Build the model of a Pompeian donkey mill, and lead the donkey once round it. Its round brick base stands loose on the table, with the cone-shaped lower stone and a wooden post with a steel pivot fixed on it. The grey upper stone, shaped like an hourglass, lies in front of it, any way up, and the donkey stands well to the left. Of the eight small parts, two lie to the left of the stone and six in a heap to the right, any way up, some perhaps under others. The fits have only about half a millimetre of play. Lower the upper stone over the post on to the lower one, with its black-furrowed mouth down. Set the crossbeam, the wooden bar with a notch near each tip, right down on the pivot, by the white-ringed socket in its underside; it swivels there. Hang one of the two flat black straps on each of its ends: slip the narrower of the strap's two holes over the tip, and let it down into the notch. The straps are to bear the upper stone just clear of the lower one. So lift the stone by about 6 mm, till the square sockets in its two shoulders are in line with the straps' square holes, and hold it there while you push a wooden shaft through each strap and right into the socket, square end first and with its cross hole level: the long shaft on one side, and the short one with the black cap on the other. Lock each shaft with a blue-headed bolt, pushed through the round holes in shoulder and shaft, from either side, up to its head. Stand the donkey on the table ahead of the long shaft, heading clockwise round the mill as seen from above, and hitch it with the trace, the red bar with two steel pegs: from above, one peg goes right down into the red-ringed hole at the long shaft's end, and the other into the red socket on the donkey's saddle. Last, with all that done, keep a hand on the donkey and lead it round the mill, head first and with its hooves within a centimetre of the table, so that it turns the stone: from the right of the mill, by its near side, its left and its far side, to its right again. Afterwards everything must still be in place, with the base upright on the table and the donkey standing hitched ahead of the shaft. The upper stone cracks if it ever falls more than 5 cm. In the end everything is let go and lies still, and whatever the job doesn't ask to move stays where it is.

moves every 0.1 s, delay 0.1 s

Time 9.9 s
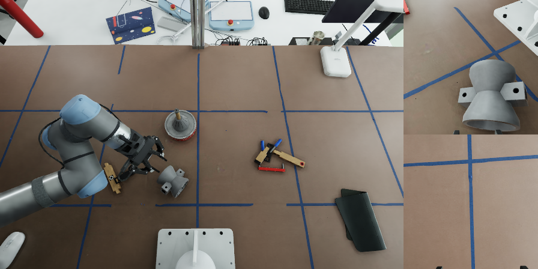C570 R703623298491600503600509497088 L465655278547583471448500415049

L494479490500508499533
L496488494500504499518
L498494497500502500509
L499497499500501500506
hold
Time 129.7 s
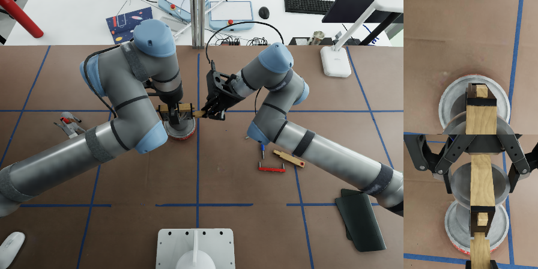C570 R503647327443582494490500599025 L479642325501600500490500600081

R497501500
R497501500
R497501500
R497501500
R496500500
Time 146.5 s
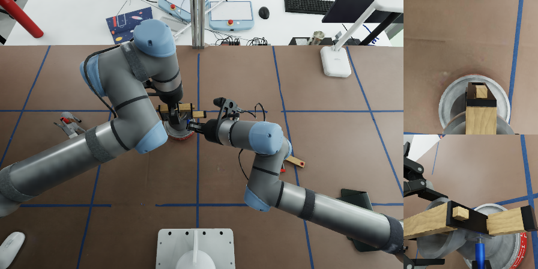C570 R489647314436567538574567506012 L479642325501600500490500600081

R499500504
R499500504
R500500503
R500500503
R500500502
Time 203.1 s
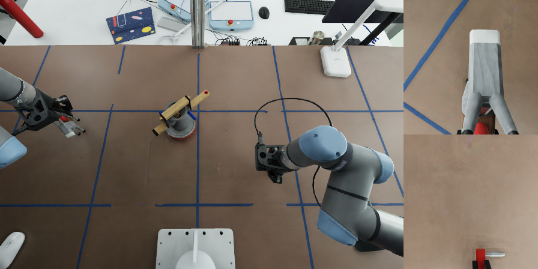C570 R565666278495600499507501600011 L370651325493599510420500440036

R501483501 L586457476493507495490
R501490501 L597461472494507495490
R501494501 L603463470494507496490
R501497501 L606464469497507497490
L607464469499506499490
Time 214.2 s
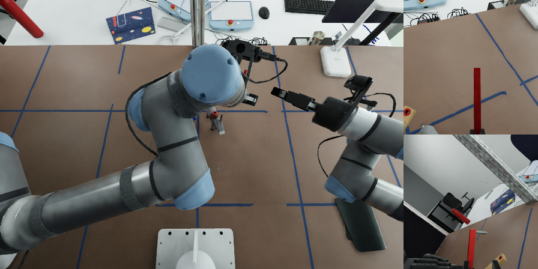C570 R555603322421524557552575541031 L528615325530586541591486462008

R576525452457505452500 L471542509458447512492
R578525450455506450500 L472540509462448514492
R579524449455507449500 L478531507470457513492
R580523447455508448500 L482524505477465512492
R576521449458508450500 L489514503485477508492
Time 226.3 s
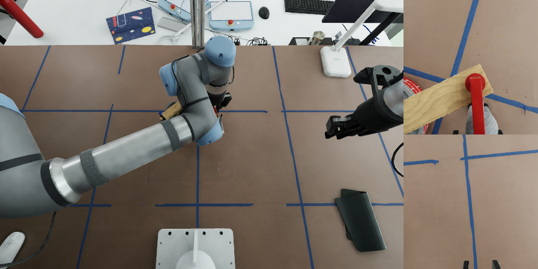C570 R598618295500600500600500491030 L512658334500600500595500530041

L502499500500500500464
L501499500500500500464
L500500500500500500464
hold
hold
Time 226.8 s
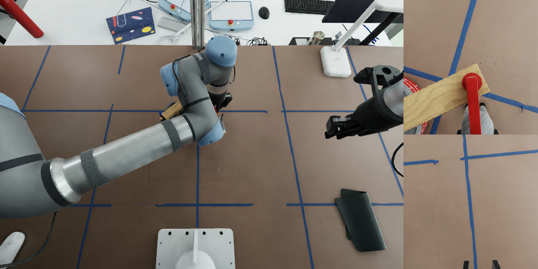C570 R598618295500600500600500491030 L513657334500600501596500530036

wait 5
L499500498500502500490
L500499496500504500490
L501498489500509500490
L504497482500515500490
L504497471500524500490
L504498461500532500490
L499498449500542500490
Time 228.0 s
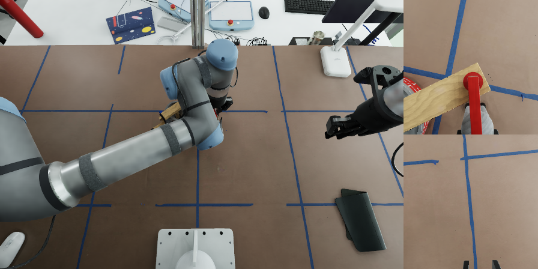C570 R598618295500600500600500491030 L513657330500600501598500518036

L495499440500549500490
L486499435500554500490
L480499433500557500490
L470499435500559500490
L463498437500560500490
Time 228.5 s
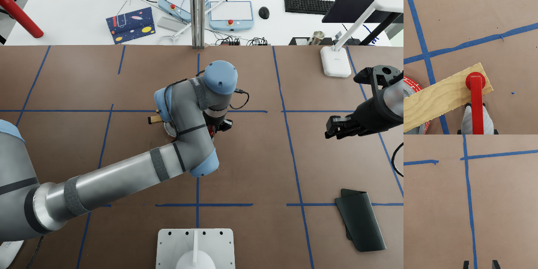C570 R598618295500600500600500491030 L511657312500600500595500468036

L455498443500560500490
L449498448500560500490
L442498456500560500490
L438498463500561500490
L433498472500561500490
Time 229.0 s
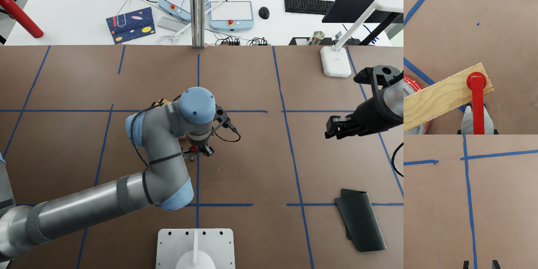C570 R598618295500600500600500491030 L497657296500600500558500418036

L430498480500561500490
L429498490500561500490
L428498498500560500490
L428497510500560500490
L430497518500560500490
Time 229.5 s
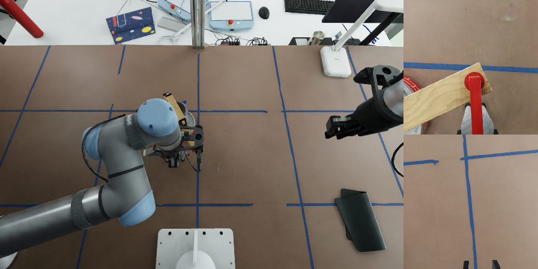C570 R598618295500600500600500491030 L476657290500600500498500400036

L433497527500560500490
L436497535500560499490
L442497543500560499490
L446497550500561499490
L454498557501561500490
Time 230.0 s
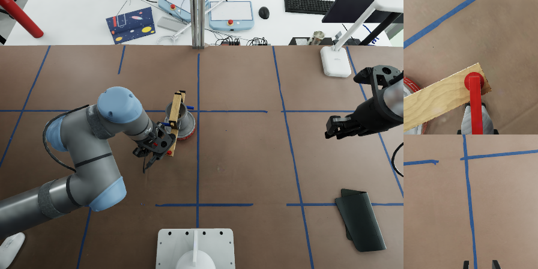C570 R598618295500600500600500491030 L457657298500600500439500421036

L459499562501560500490
L468499567501560500490
L476498571500560500490
L488497574500560500490
L496497575500560500490
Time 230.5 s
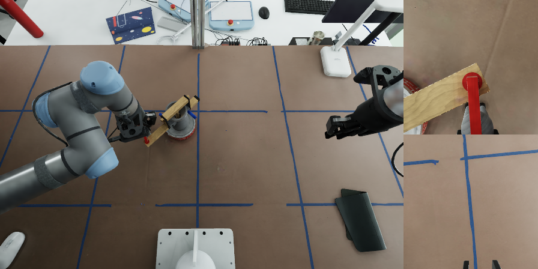C570 R598618295500600500600500491030 L445657316500600500404500473036

L506497575500560500490
L514497574500561499490
L524497571500561499490
L532496568500561499490
L541496563500560500490
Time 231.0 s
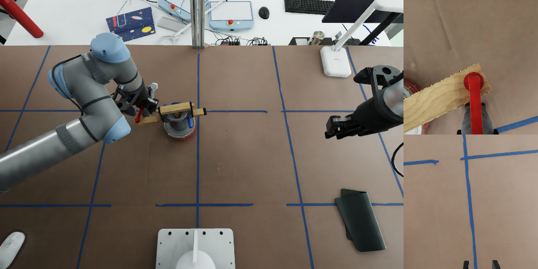C570 R598618295500600500600500491030 L447658337500600500406500535036

L547496558501560500490
L555496551501560500490
L560496545501560500490
L565496536500561500490
L569496529500561500490
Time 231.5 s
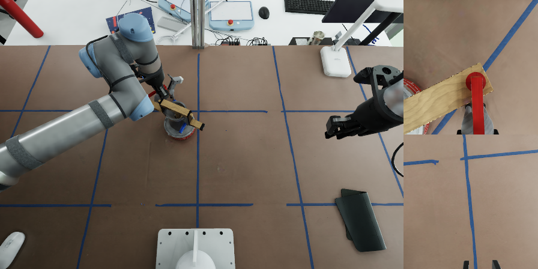C570 R598618295500600500600500491030 L461658354499600500445500584036

L572496518500561500490
L575497508500561500490
L576497498500560500490
L575497490500560499490
L573497480500560499490
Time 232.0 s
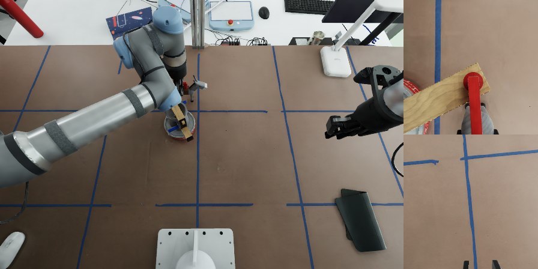C570 R598618295500600500600500491030 L481657359499600500506500600036

L570498472500561499490
L565498463500561500490
L561498456500561500490
L554498448500561500490
L549497443500561500490
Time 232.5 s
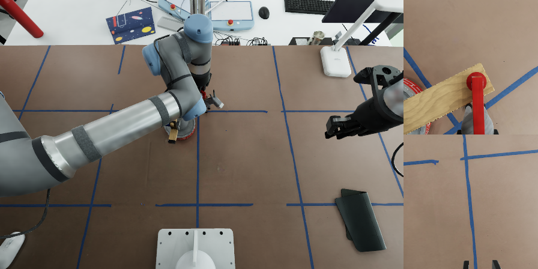C570 R598618295500600500600500491030 L501658350500600500564500577036

L540496441500557499490
L531497442500553500490
L520499449500544500490
L513499456500537500490
L508500468500527500490
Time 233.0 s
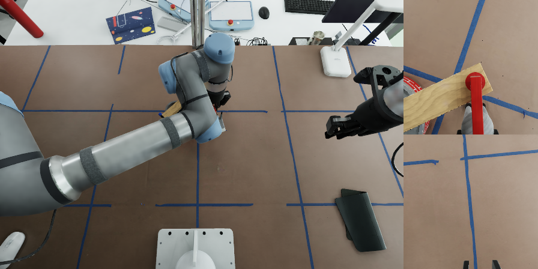C570 R598618295500600500600500491030 L512657334500600500595500530036

L505501477500520500490
L503502485500512500490
L502502491500507500490
L501501495500504500490
L501500498
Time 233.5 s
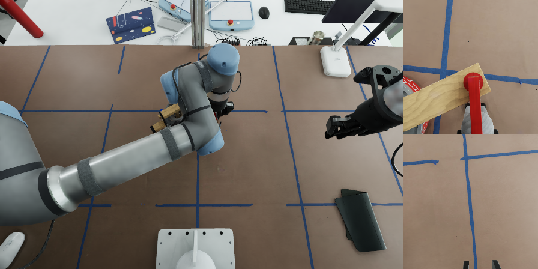C570 R598618295500600500600500491030 L513658327500600500599500510036

hold
hold
hold
L501499500501500500518
L500499500501500500518
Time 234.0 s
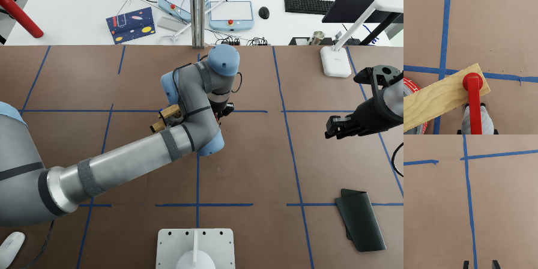C570 R598618295500600500600500491030 L514658327500600500600500509036

L500499500500500500518
L500499500500500500518
L499491500500500500518
L499482500
L499465500
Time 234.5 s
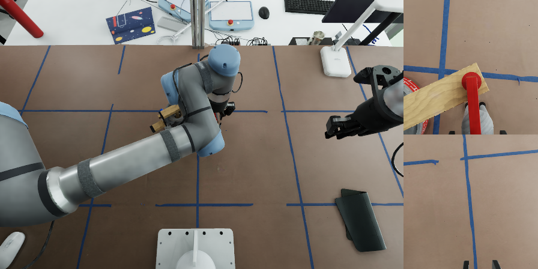C570 R598618295500600500600500491030 L514657326500600500600500509054

L499451501
L498442502
L498439502
L498447502
L498456502
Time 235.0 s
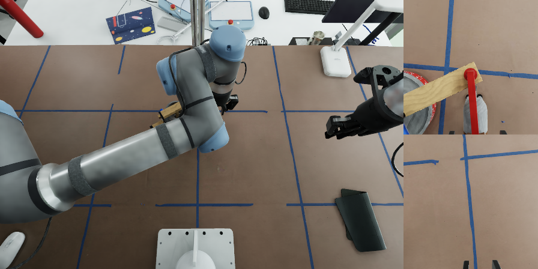C570 R598618295500600500600500491030 L514643326500600500600500509054

L499469502
L501480502
L502487502
L502492502
L501494502
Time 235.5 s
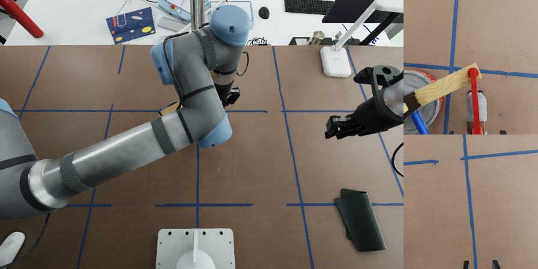C570 R598618295500600500600500491030 L513635326499600500600501509054

L501496502
L501497502
L501498502
hold
hold
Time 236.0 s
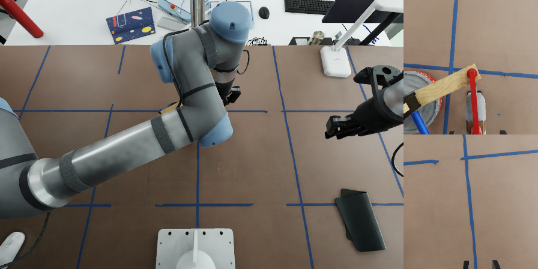C570 R598618295500600500600500491030 L514634326500600500600500509054

hold
hold
hold
hold
hold
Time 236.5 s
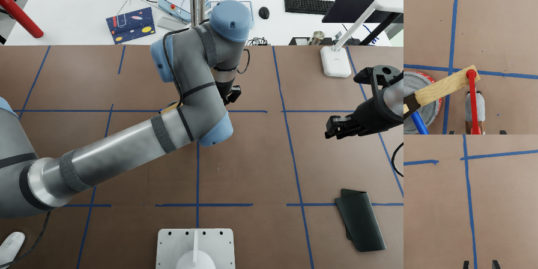C570 R598618295500600500600500491030 L514634327500600500600500509054

hold
hold
hold
hold
hold
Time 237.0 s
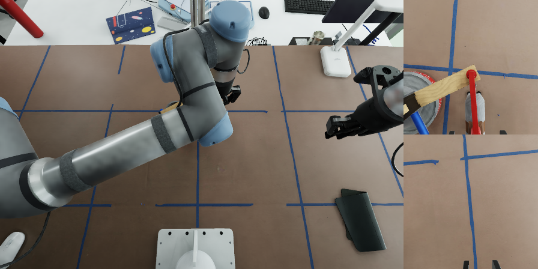C570 R598618295500600500600500491030 L514634327500600500600500509054

hold
hold
hold
hold
hold
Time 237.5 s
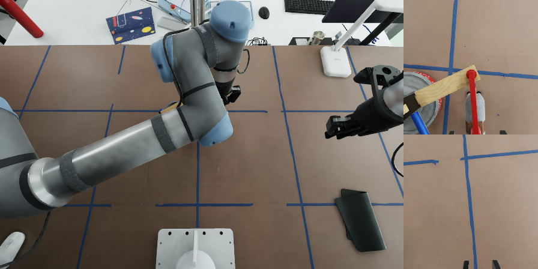C570 R598618295500600500600500491030 L514634327500600500600500509054

done
